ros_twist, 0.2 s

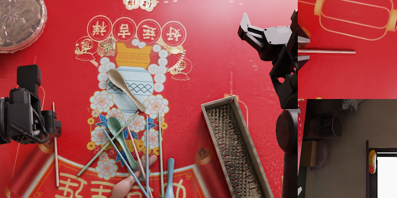R 565 -218 223, 95 16 -27, 16 -99 -1, 107. L 285 283 34, 1 1 -100, 21 -98 -1, 22. Camera 151 17 851, 29 2 -96, 7 -100 0

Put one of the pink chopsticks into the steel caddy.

right_twist: {linear: {x: 0.000, y: 0.000, z: 0.000}, angular: {x: 0.00, y: 0.00, z: 0.00}}
right_gripper: {position: 0.107}
left_twist: {linear: {x: 0.001, y: -0.008, z: -0.068}, angular: {x: -0.02, y: 0.00, z: 0.01}}
left_gripper: {position: 0.018}
